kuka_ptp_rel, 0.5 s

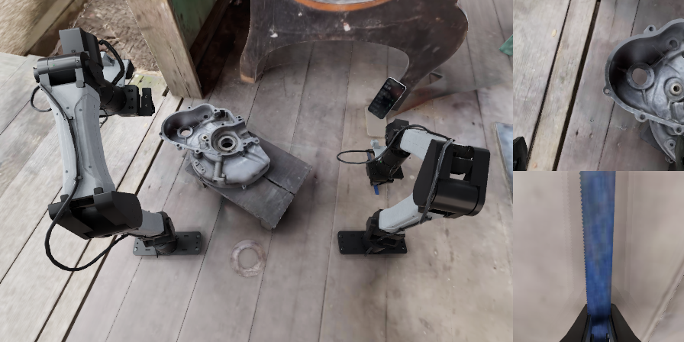R joints -13 86 42 -49 1 -12, 202 -360 22, -4 0 -100, -3 -100 0, 12. L joints 14 77 98 -85 7 11, 271 357 312, 46 -1 -89, 2 -100 2, 98. Camera -198 40 850, 47 0 -88, 0 -100 0

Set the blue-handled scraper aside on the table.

R: PTP_REL {A1 0.21, A2 0.11, A3 -0.58, A4 0.85, A5 0.14, A6 -0.03}
R: GRIP(7.3)
